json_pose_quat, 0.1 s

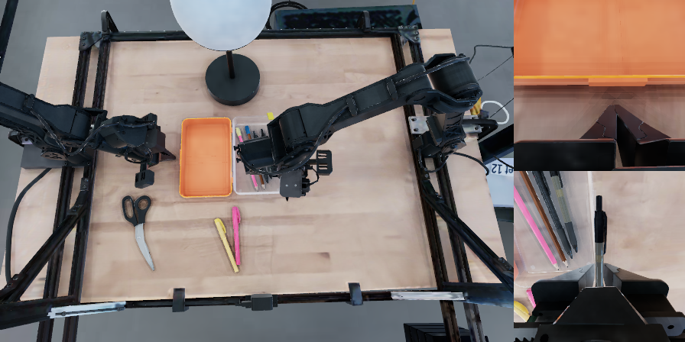R -76 -73 69, 0 -2 -100, -5 -100 2, 10. L -15 218 19, 1 -64 -77, -100 -2 0, 0. Camera -306 12 809, 30 -2 -95, -3 -100 1
{"right": {"position": [-0.076, -0.073, 0.069], "rotation": [0.011, 1.000, -0.023, 0.001], "gripper": 0.010}, "left": {"position": [-0.015, 0.218, 0.019], "rotation": [0.239, 0.670, -0.659, 0.243], "gripper": 0.000}}

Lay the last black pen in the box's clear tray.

{"right": {"position": [-0.023, -0.044, 0.077], "rotation": [0.009, 1.000, 0.021, 0.000], "gripper": 0.000}, "left": {"position": [-0.015, 0.218, 0.018]}}
